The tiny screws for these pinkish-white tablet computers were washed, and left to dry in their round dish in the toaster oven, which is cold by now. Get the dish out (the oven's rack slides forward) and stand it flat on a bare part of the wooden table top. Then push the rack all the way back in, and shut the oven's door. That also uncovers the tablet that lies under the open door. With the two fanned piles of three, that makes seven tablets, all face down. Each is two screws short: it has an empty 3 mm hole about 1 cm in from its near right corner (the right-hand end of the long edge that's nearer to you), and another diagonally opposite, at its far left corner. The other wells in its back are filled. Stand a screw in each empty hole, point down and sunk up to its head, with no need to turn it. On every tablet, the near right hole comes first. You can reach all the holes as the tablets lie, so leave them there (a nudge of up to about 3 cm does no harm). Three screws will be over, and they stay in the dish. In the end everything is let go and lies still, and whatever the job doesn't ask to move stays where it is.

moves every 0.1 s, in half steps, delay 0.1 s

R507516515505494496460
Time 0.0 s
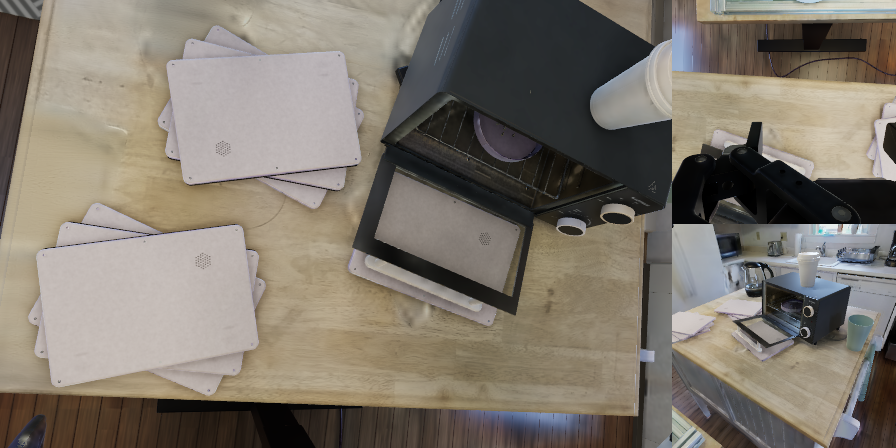C574 R554590206511597478401512505087e552525102

R512530529509488492460
R522550550515480487460
R529562562518476482467
R529560559517476480477
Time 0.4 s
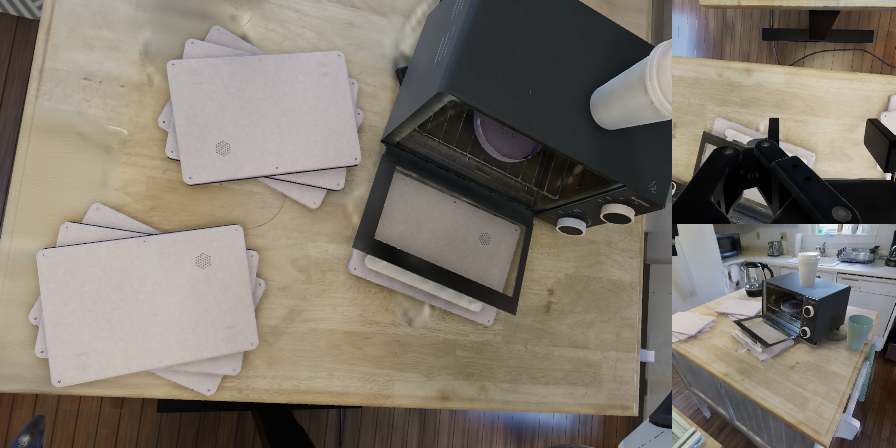C574 R555594210514597483401515501060e552525102

R529562562519474479486
R529562565520472477500
R528558560519474479500
R528560560517472477500
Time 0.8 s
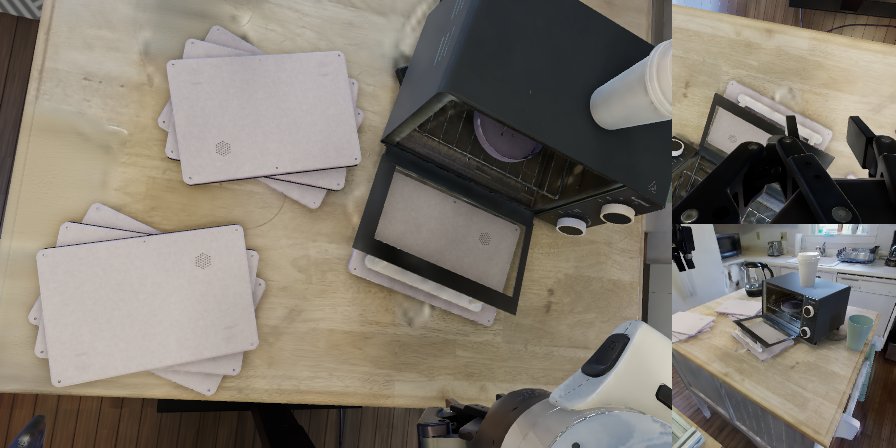C574 R559602218524597492403523493041e552524104

R531562563517472477500
R528556560516474479500
R529560562515474477500
R532560565516474476500
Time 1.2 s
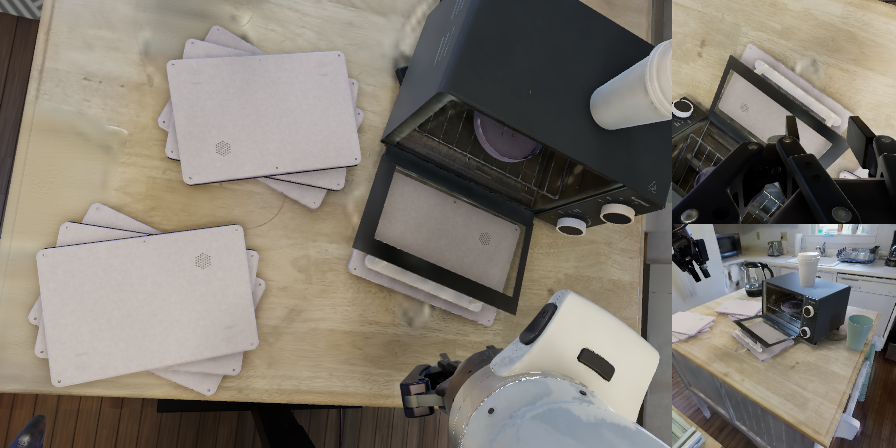C574 R562611227534594504408534483041e551523107

R531556561516478476500
R531560563516480476500
R530562566516478476500
R528558563515480477500
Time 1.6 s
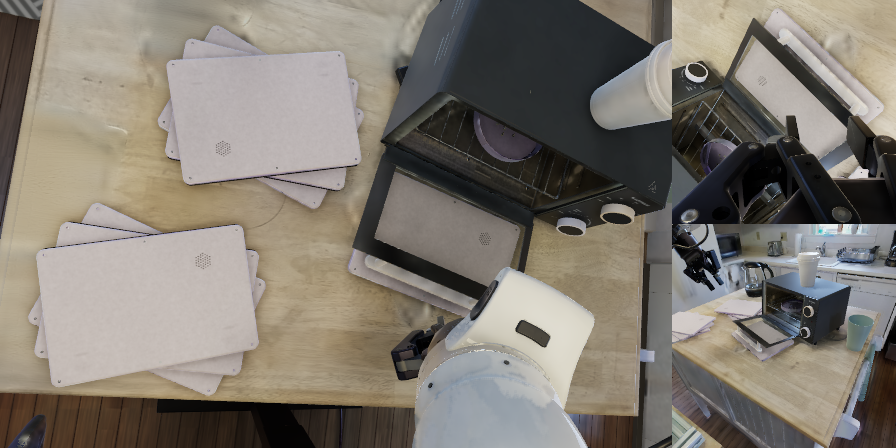C574 R567620237545588518416548474041e549521114

R526562564515480477500
R526564567515480474500
R523560564513482478500
R522566566513482478500
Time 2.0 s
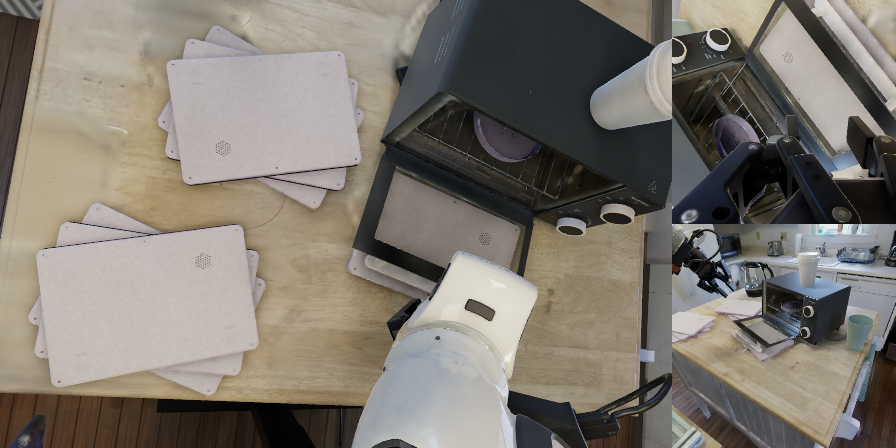C574 R572629246554579529427561470041e546518125

R521566571513480478500
R518560574513482478500
R518562579512482480500
R519564587513482478500
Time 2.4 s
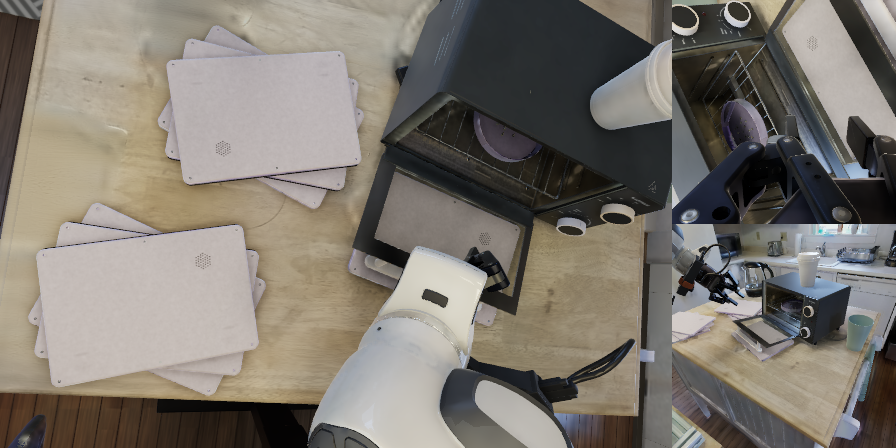C574 R575638253561569539439572467041e546517139

R521558582513484478500
R522560587512486480500
R523562588510488481500
R524558590510490484500
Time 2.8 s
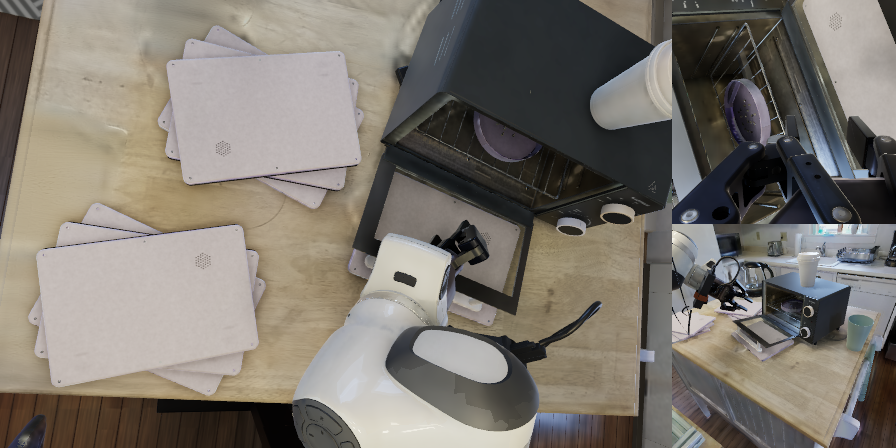C574 R578646260564561547450580465041e551518154

R518546574507494489500
R515538566506496495500
R515528561
R518520555
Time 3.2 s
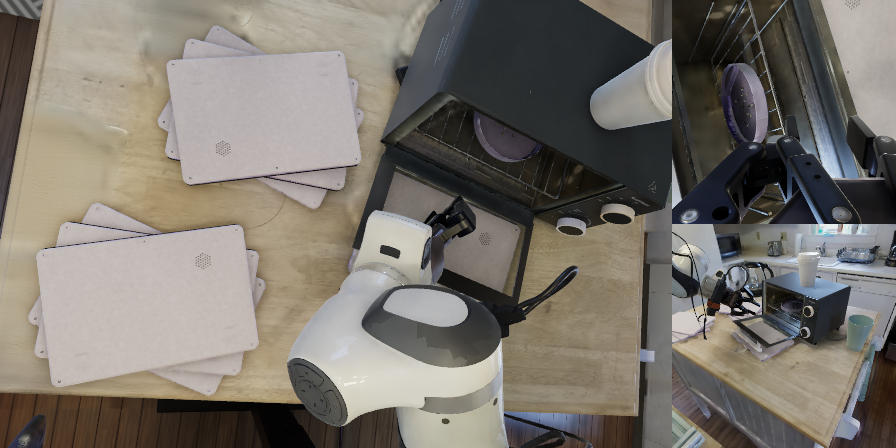C574 R581654270566555552458584465041e556523169

R519518550
R519514544
R517512538
R516510534
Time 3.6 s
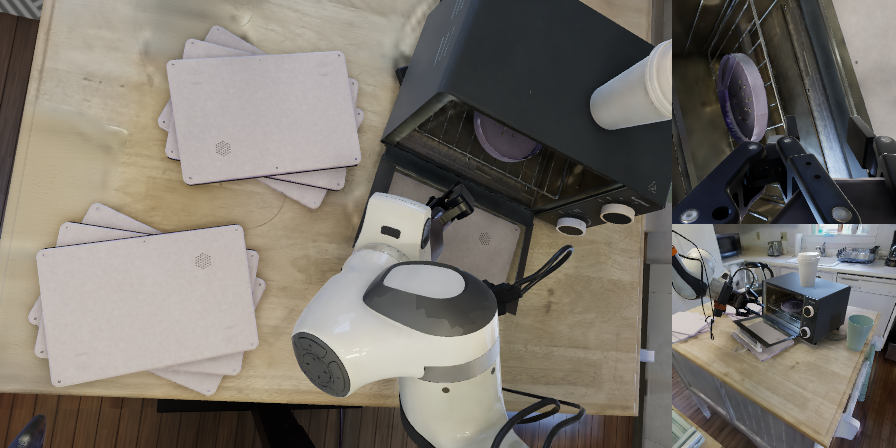C574 R582656275566554552458584466041e558526174

R516510531
R515508530
R515508530
R512504524
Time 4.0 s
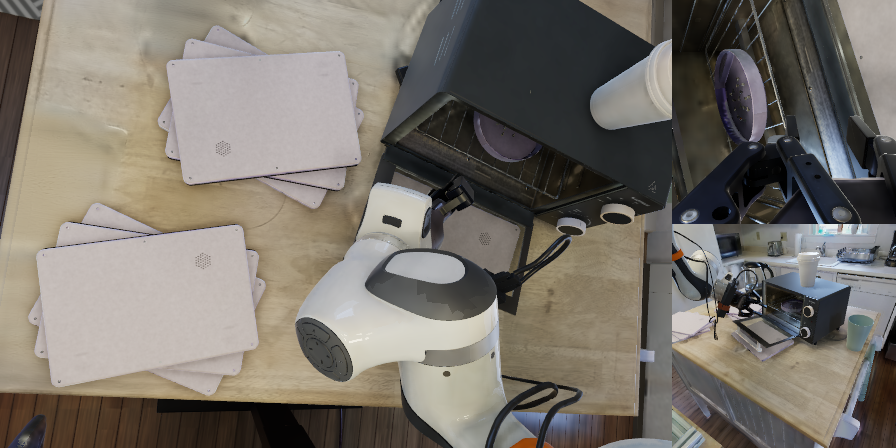C574 R583658278565554552458584466041e560527178

R511502519
R510500515
R510496512
R510496512
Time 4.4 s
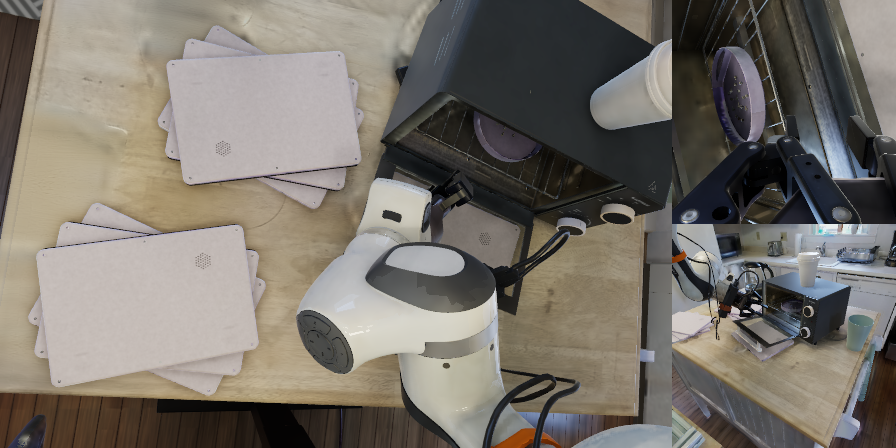C574 R584659279565555552457584466041e561528179

R510496512
R509496511
R505500506
hold
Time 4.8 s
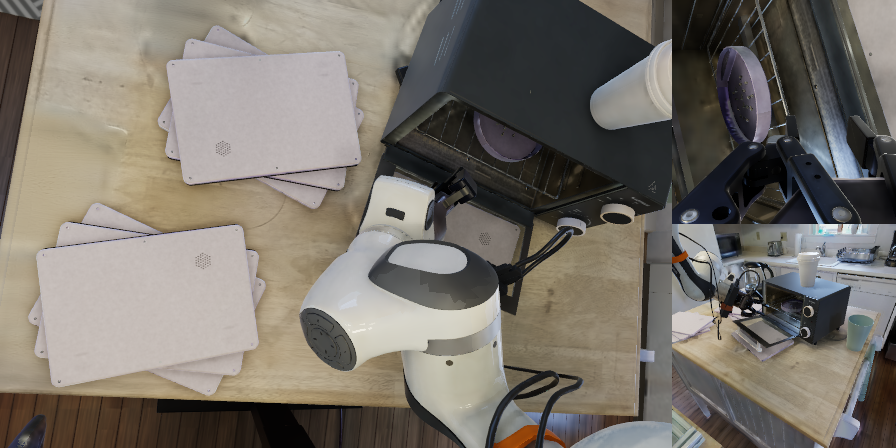C574 R585659280566554553458584467041e561528179

hold
hold
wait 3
R506500519
R511502535
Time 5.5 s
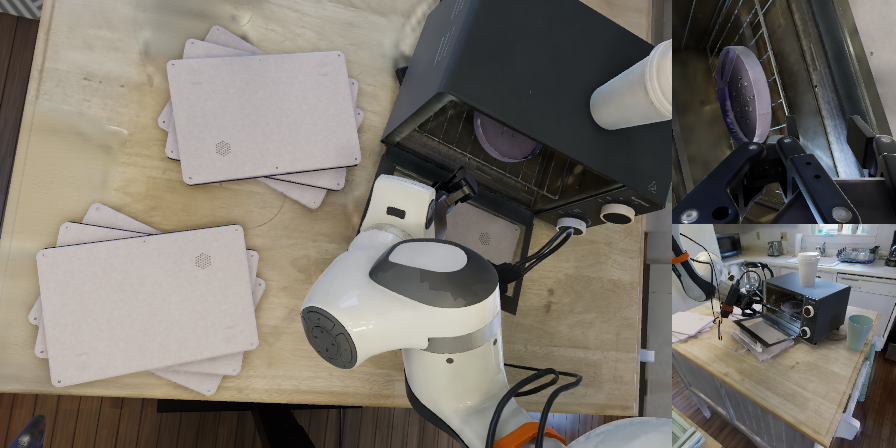C574 R585659281566553553458585467041e561529180

R516504544
R516510544
R513512531
R509512526
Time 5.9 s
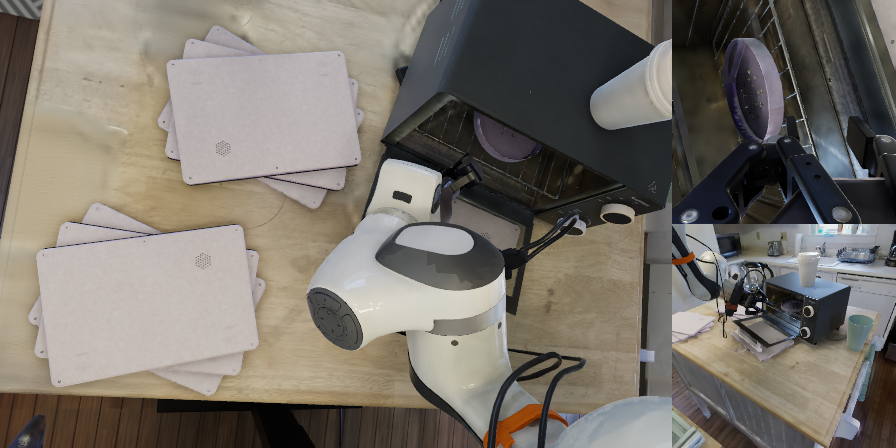C574 R587658286566552554458585469041e562530182

R508510522495498497500
R508508522495498497500
R508508522
R508508522
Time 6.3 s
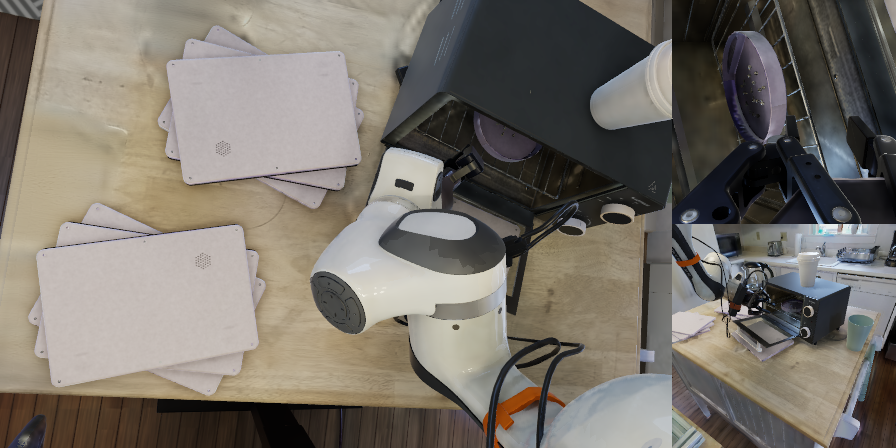C574 R588660289566552553458585469041e563532185

R506506516
R506506513
R506506513
R503504510
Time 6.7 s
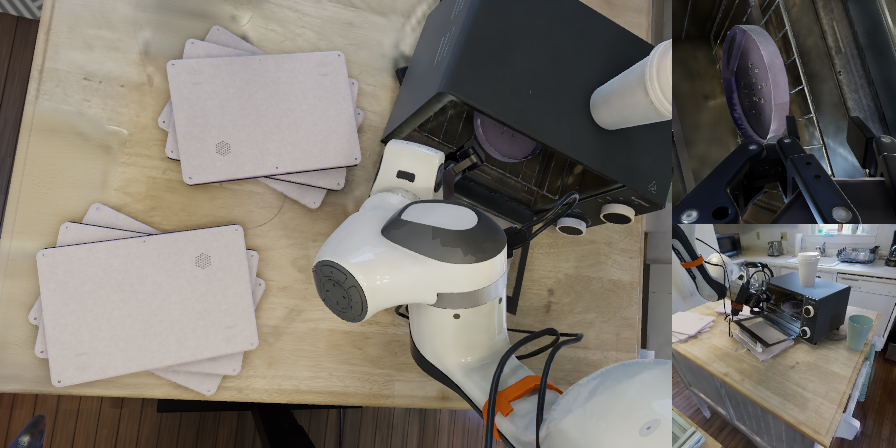C574 R589660291566552553458585469041e564534186

R504502507
R501502504
hold
hold
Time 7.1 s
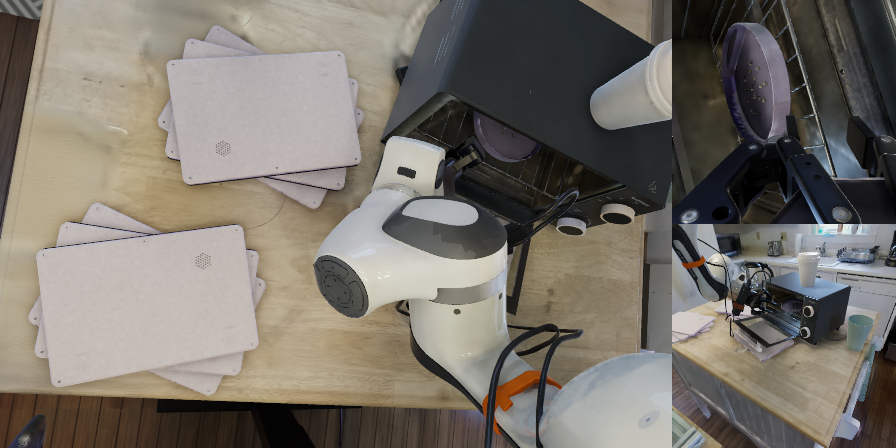C574 R589661292566553553458585469041e564534187

hold
R501500502497498500460
R500502500497498500460
R500502500498500501462
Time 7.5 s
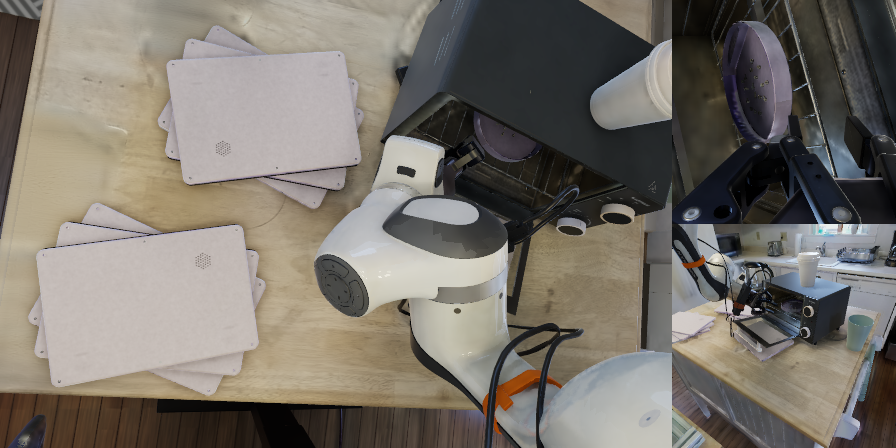C574 R589661293567552553459585468038e564534187

R499502498498500501471
R500500500500500500481
R500498500501500502482
R500498500501500502482
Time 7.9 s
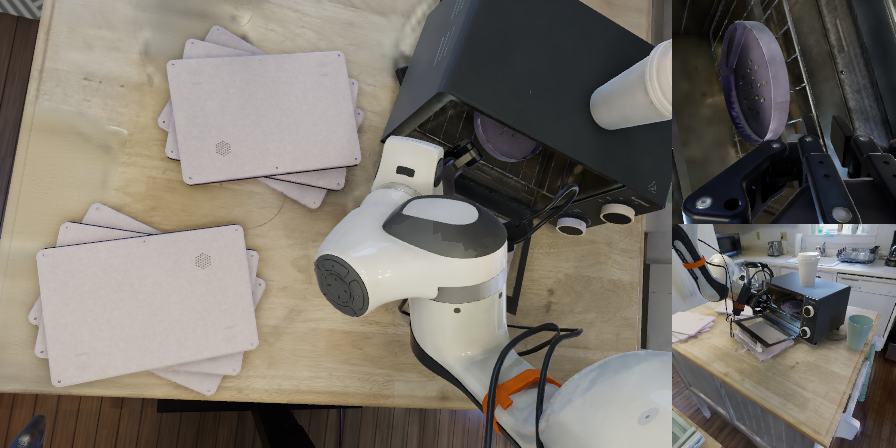C574 R589661293566553553459585467018e564534187

R500498500501500502482
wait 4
R498498494
R495498488
R488498471
R481498453
R473498428
R463498405
R457498392
R459498390
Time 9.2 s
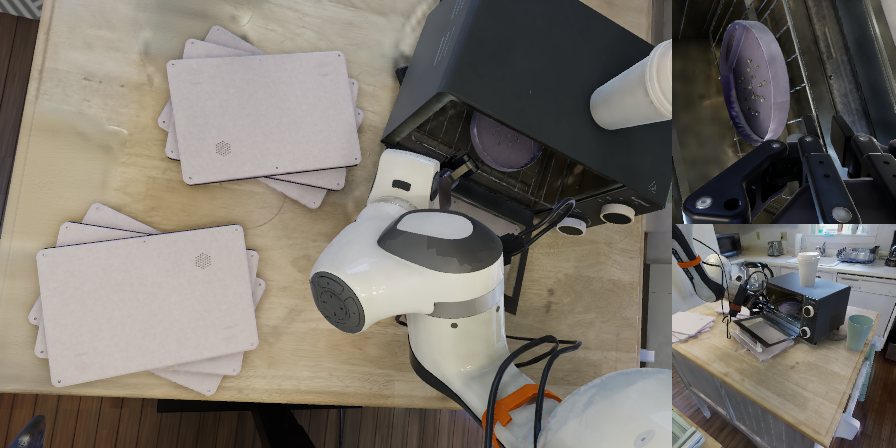C574 R587661287566553553459585467018e563532185

R462498403
R468498414
R473498426
R475498434
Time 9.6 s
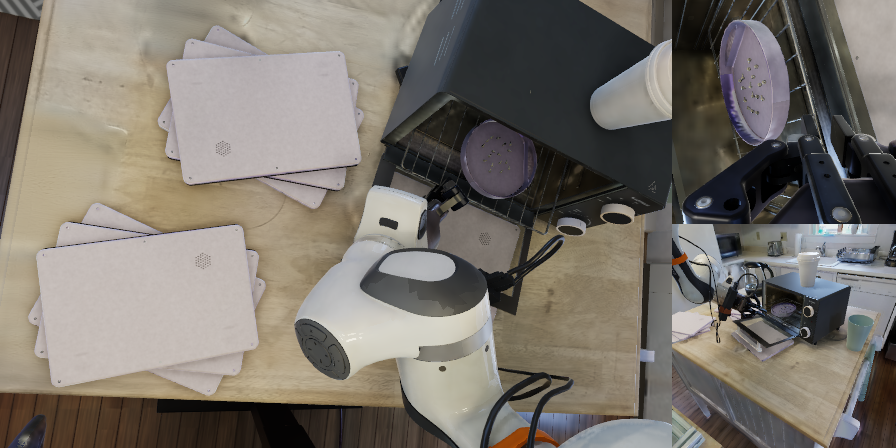C574 R583661278565553554459585466018e560529180

R479498442
R480498446
R483498449
R484498451
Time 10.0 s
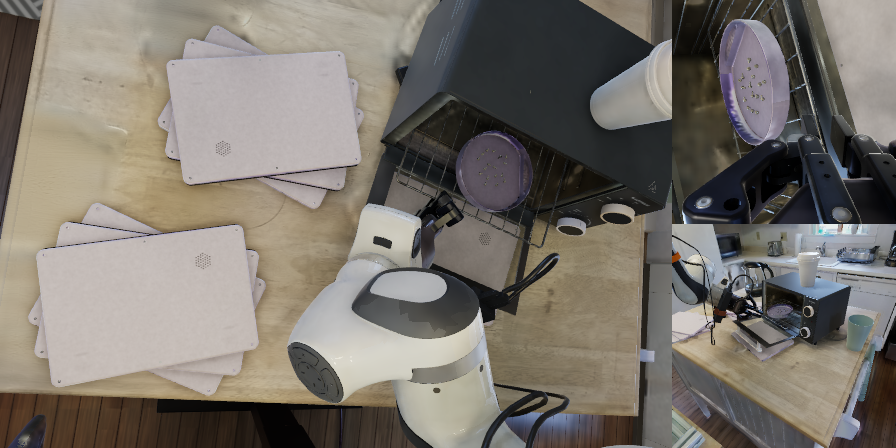C574 R582661273565554554459584466018e559527177

R485498455
R485498455
R486498456
R487498461
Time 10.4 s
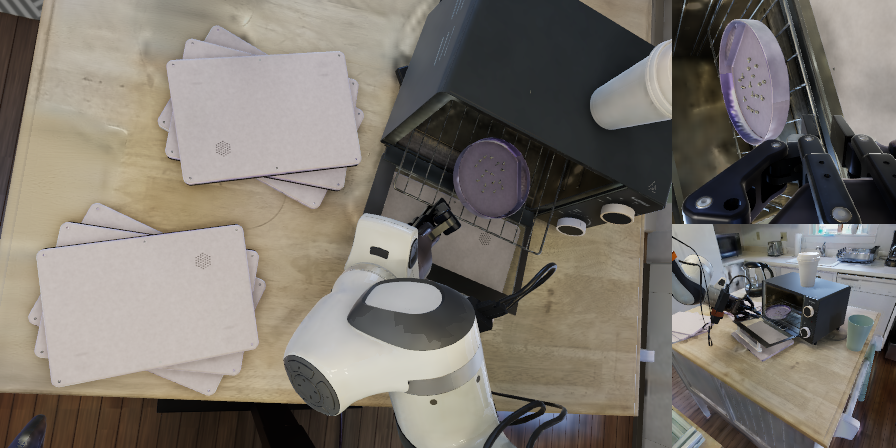C574 R581661271565554554459584466018e558526176

R489498465
R491498468
R491498471
R492498472
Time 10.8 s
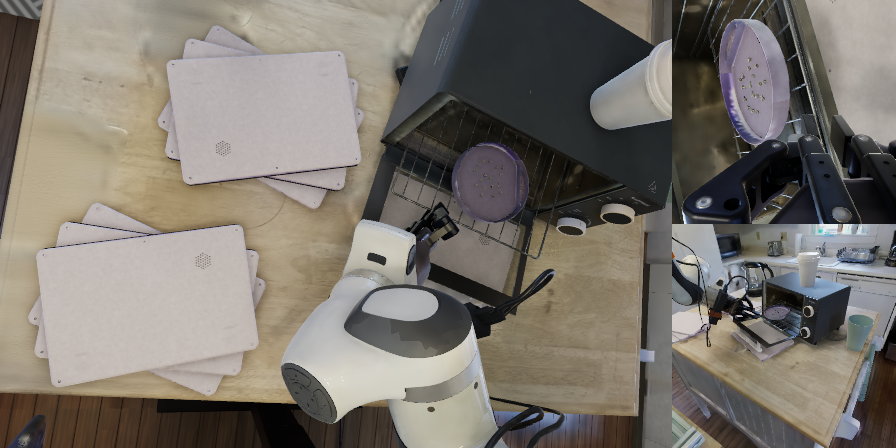C574 R580661269565553554459585466018e558526175

R494498481
R498498489
R502498496
R504498502
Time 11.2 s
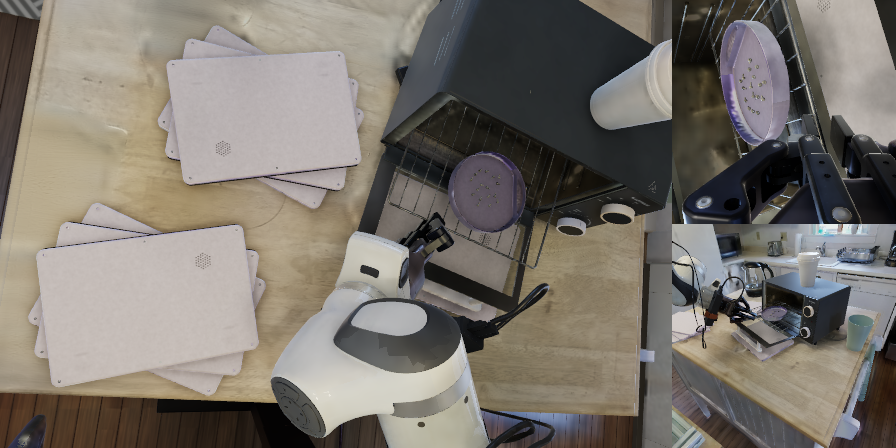C574 R579661266566553554459585467017e556525174

R504498505
R504498505
R504498505
R504498505
R504498505
R504498505
R504498505
R504498505
R503498503500502500525
R503500500500502500525
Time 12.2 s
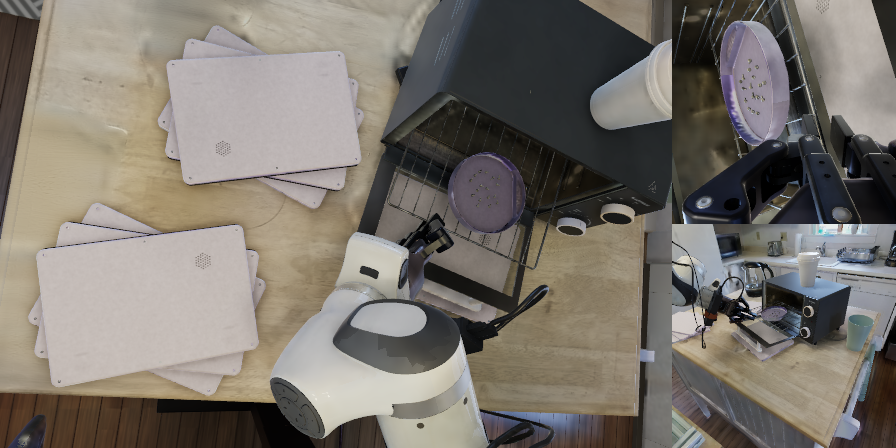C574 R579661265566553553459585467017e556525174

R502500499500500500524
R497500500497496497516
R495502494497494497507
R492500488496494495500
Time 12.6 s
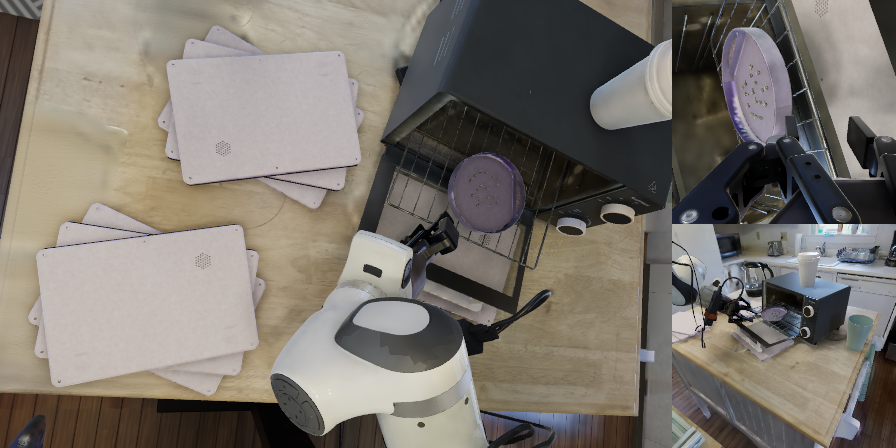C574 R579661265567553552456585470042e556525173

R484494469496494495500
R476488447495492497500
R475464453496492495500
R477440464496490495500
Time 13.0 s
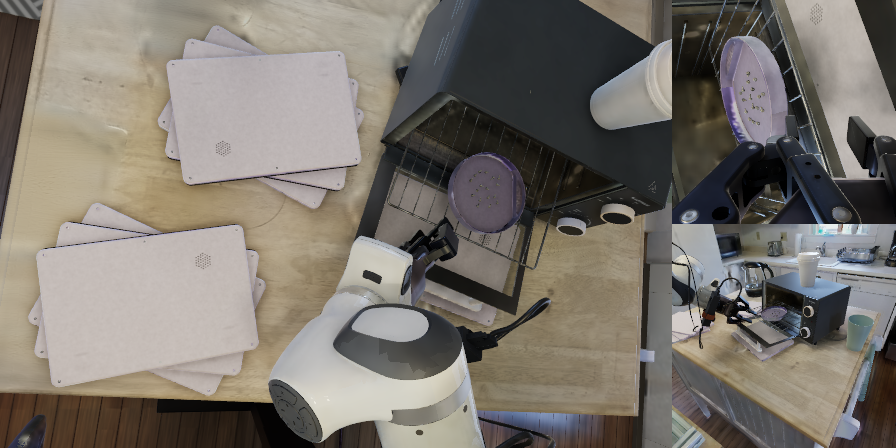C574 R579661263567553551456584470042e556524172

R488416486491490505481
R497402500483488514481
R510418512475486524485
R521440519471484530494
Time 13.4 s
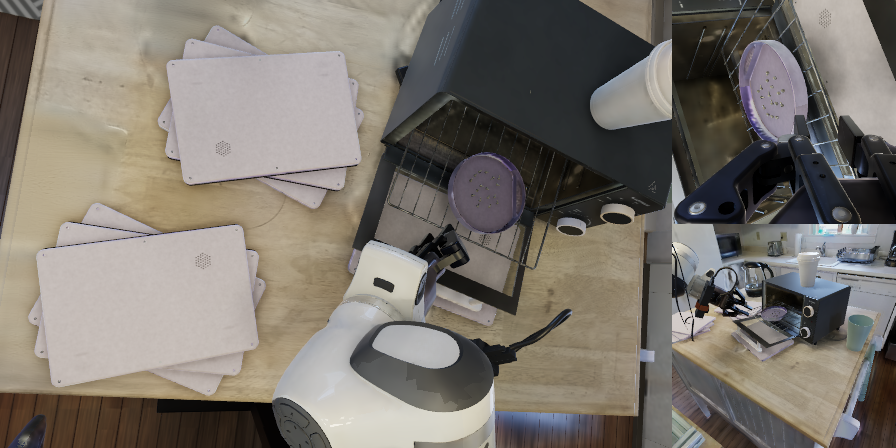C574 R578650261565558549451581469026e552520160

R525464526469484534500
R526482533467482539500
R524492537467482539500
R524496540467480539500
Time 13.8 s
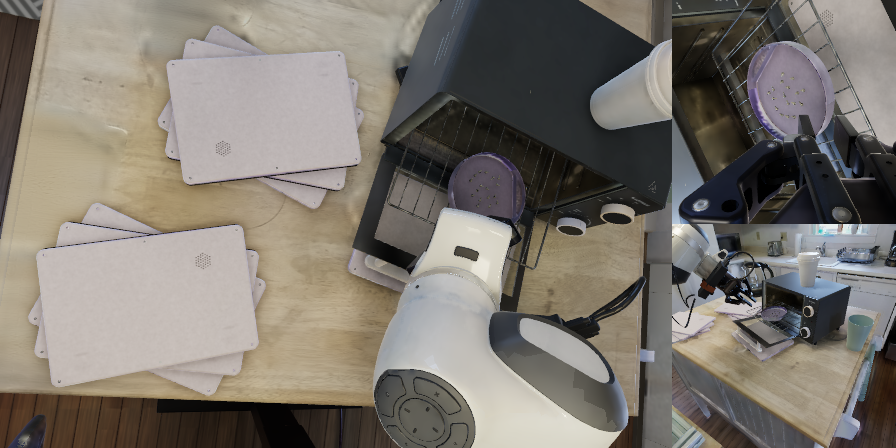C574 R583642263551576541436565459022e553518151

R520498538469480534500
R510506533477480525500
R510508536477480528500
R503514529482480518500
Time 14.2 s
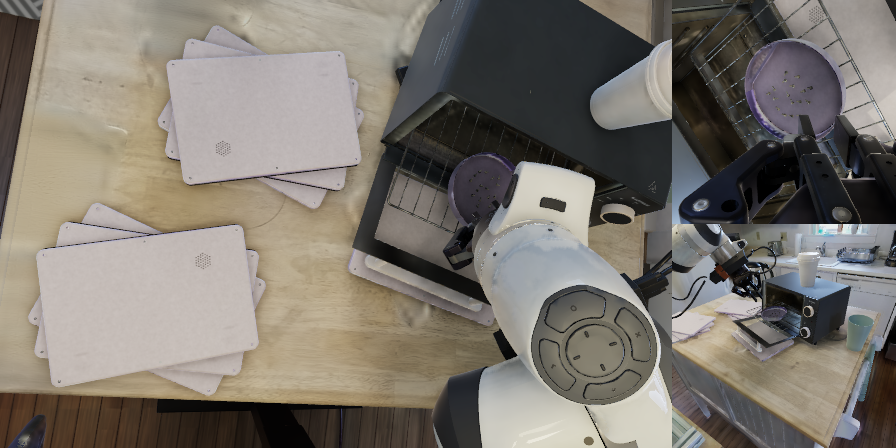C574 R587639267534588532425546452022e555518151

R506514529479480521500
R511514528477482520500
R511512528474482519500
R508512525479484513500
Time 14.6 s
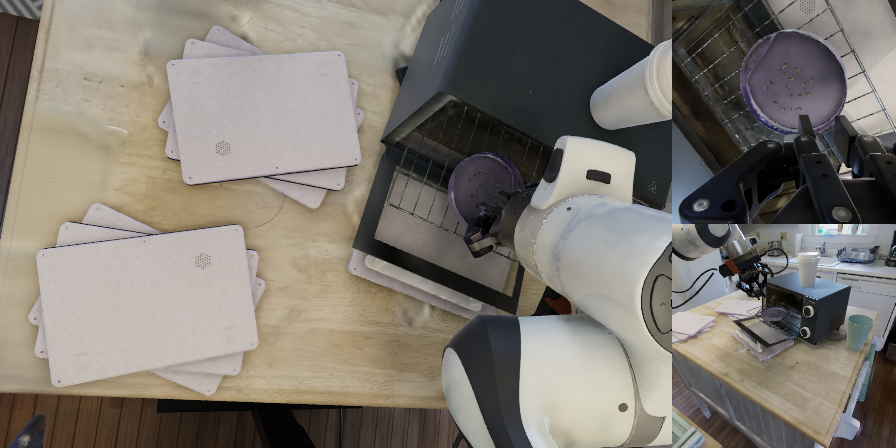C574 R589638270521594526421533448022e556518154

R507518523481484511500
R506524519481484511500
R506526519482484513500
R510524521480484514500
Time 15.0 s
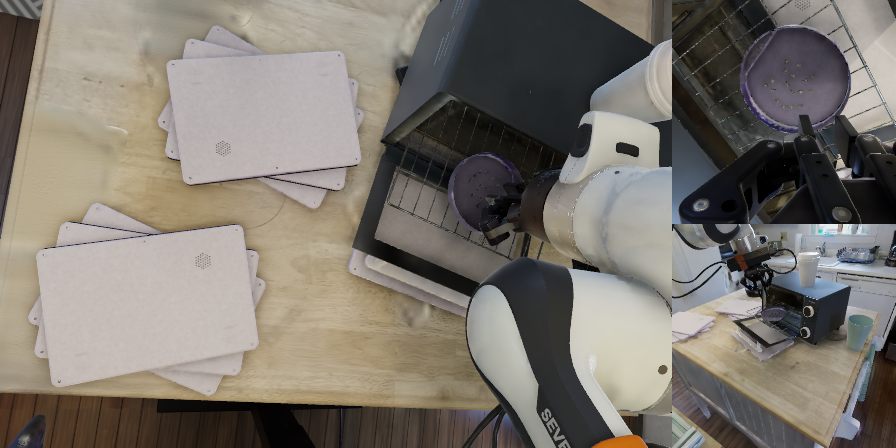C574 R590637272513597521420523445022e558519157

R513524521480484514500
R510522518485486510500
R509522513488486505500
R505522509490486501500
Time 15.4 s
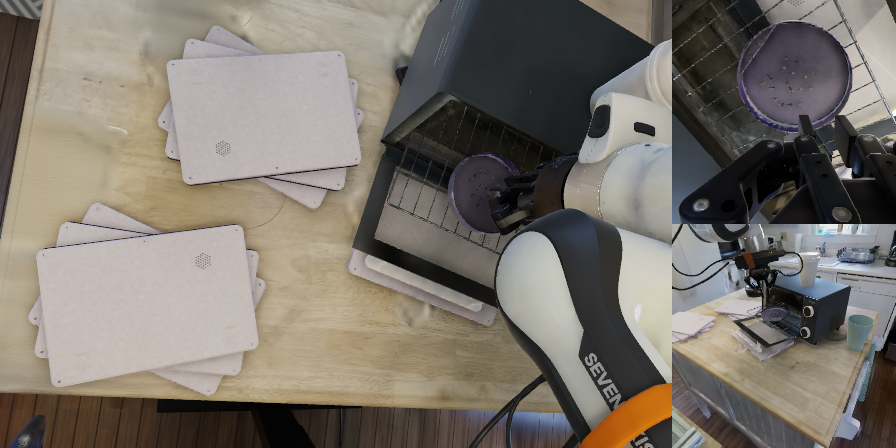C574 R591638274506599516419514443022e560520161

R503520503492486499500
R503518503493488498500
R501516502493488498500
R503514503494490500500
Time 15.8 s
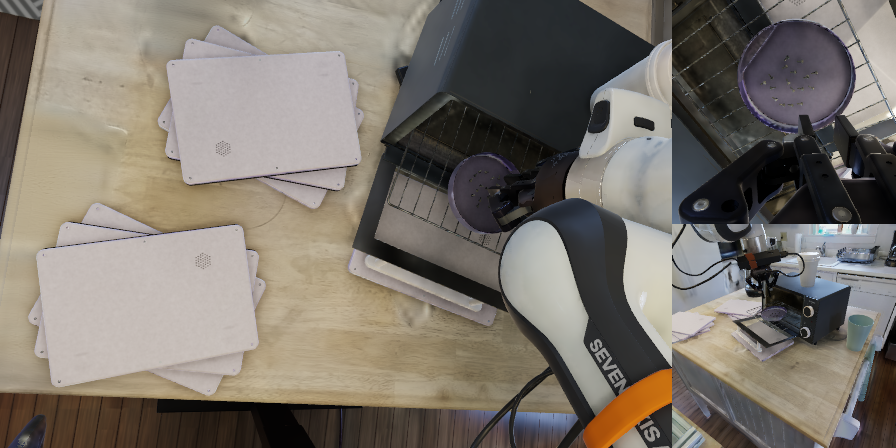C574 R591639275505599515420513442022e561521163

R503512503496492498500
R503506503
hold
hold
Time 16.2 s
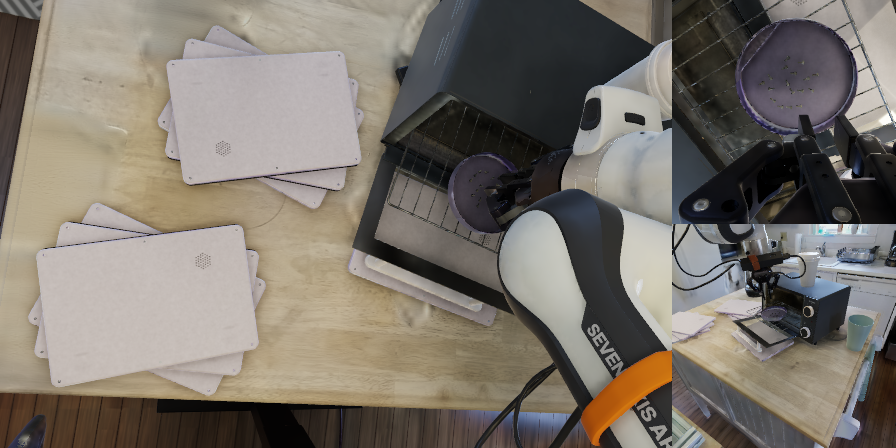C574 R591641275504599513422511439022e561522164

R503496497
R502498496
R502498496
R500498497
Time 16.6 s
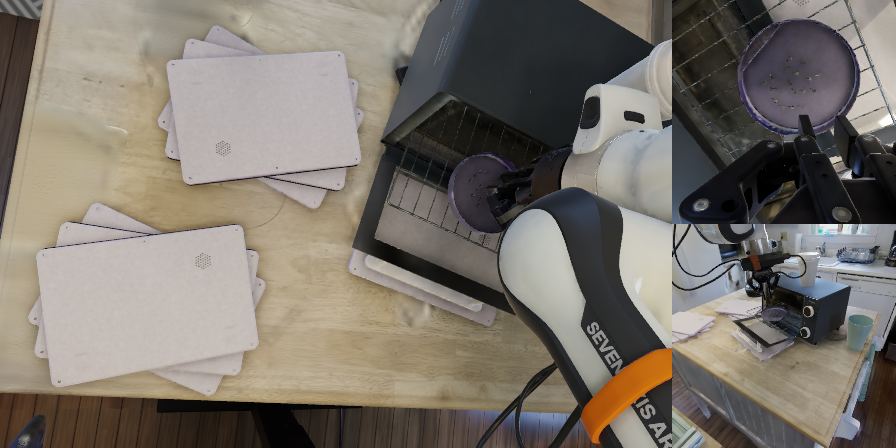C574 R592641275505599513423512438022e562522165

R499498496
R499498496
R499498496
R499498496
R500500494501510502500
R503502492500520503500
R507506489500532506500
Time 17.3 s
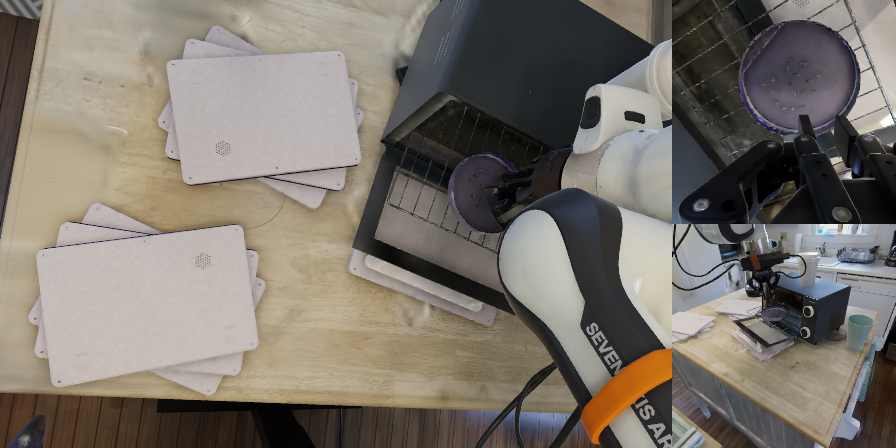C574 R592641275505599513421512440022e562522165

R510508487498542507500
R511510485498548507500
R510512487499552508500
R510514487499554508500
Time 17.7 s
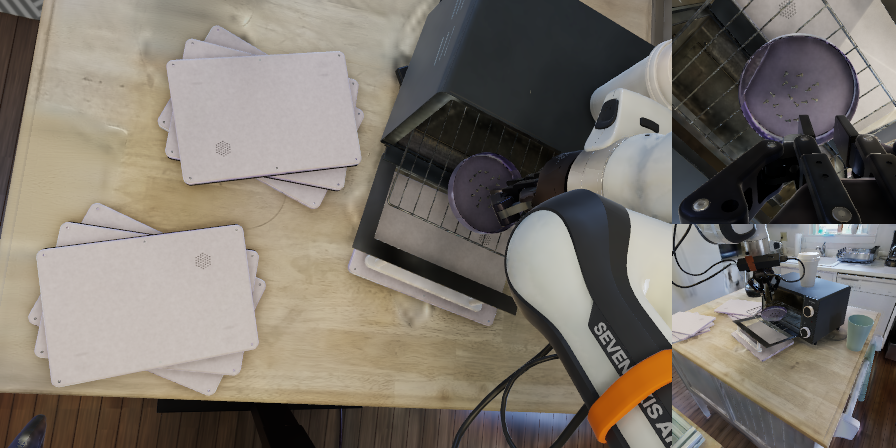C574 R594641274505599511410509457022e562522165

R510516487499554508500
R508518485498554510500
R507520486498554510500
R507522489498554510500
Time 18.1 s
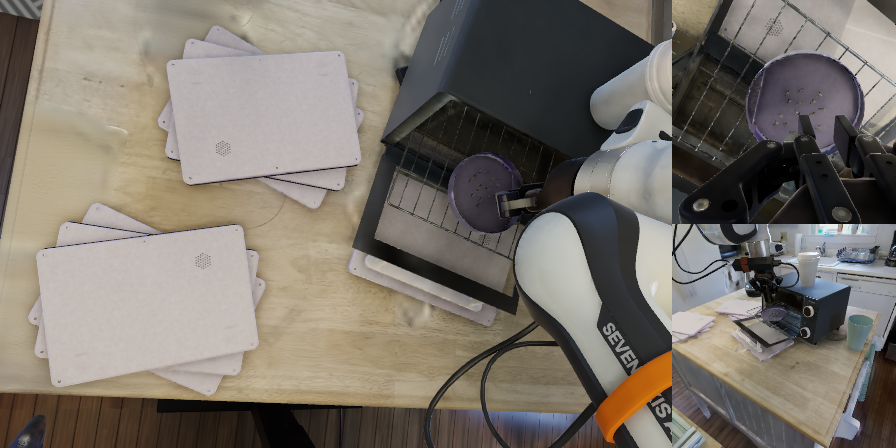C574 R596642272505599509402506483022e562522165

R507522489498554510500
R505522490498554510500
R505522490498556510500
R505522490498556510500
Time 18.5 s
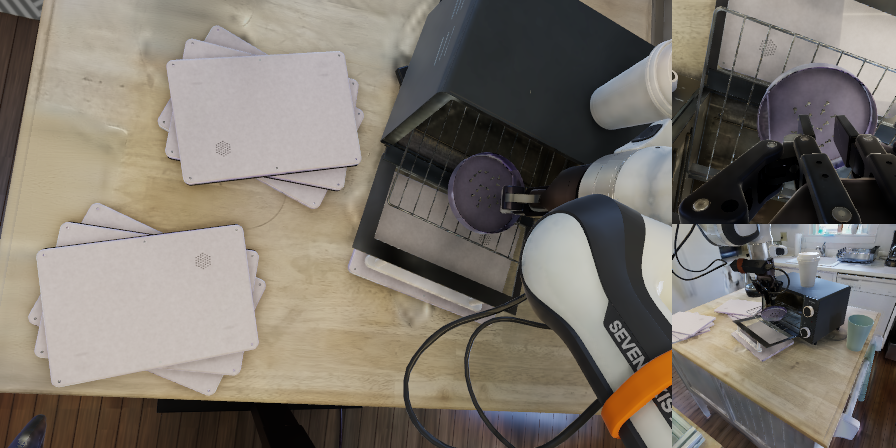C574 R598644269504600507401504510022e563522165

R505522490498556510500
R505522490498556510500
R505522493498556510500
R505522493497556508500
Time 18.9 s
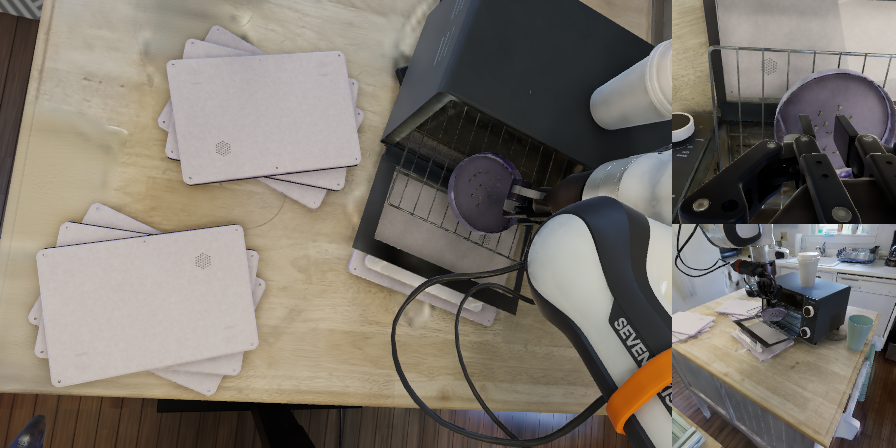C574 R600645268504600505406502534022e563522166

R503522495497556508500
R503520495498556507500
R505520496498554507500
R506520495498554507500
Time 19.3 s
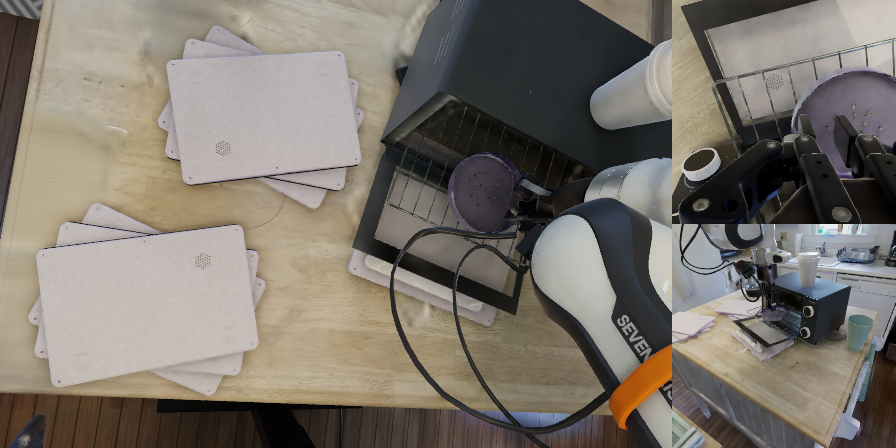C574 R602647265503600503421501561022e564523166

R506520495497554508500
R502518499498540507500
R502518499498540507500
R501518502498544507500
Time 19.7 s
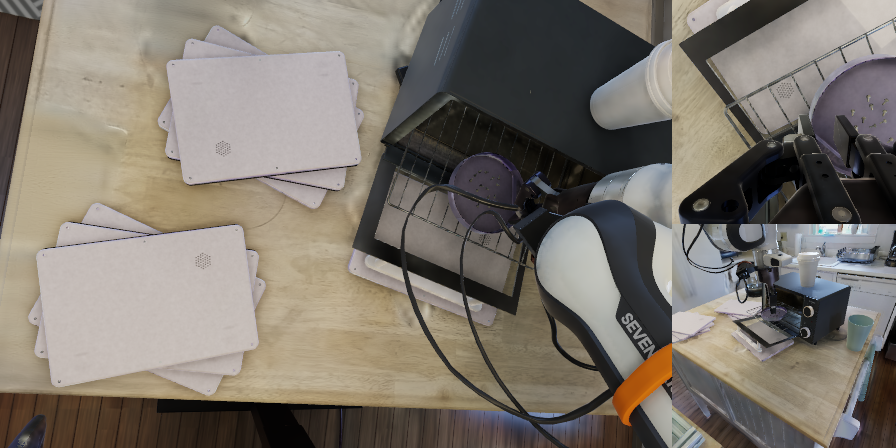C574 R604648264503600501436501577022e564523167

R500516503498536507500
R497514505498522507500
R494512508500512506500
R493510511501506507500
